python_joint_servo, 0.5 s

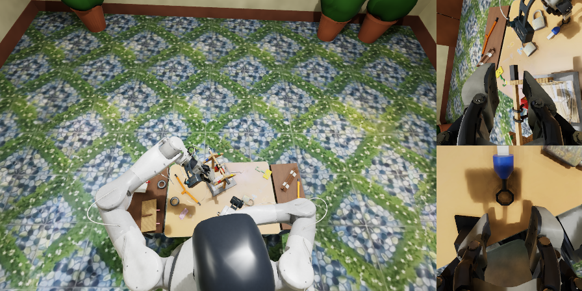R joints -27 -61 -13 -121 139 52 -86, 234 -56 53, 11 -5 -99, -49 -87 -1, 42. L joints 8 -51 0 -79 114 -31 74, 383 51 304, -41 -75 -52, -31 65 -69, 27. Camera 40 28 1324, 46 -1 -89, 3 -100 2
right.servo_j([-0.474, -1.057, -0.220, -2.107, 2.425, 0.914, -1.502])
right.gripper.move(0.042)
left.servo_j([0.148, -0.884, 0.008, -1.378, 1.996, -0.538, 1.292])
left.gripper.move(0.027)

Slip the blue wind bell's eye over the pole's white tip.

right.servo_j([-0.483, -1.076, -0.244, -2.055, 2.372, 0.932, -1.462])
left.servo_j([0.147, -0.885, 0.011, -1.378, 1.996, -0.537, 1.292])
left.gripper.move(0.026)
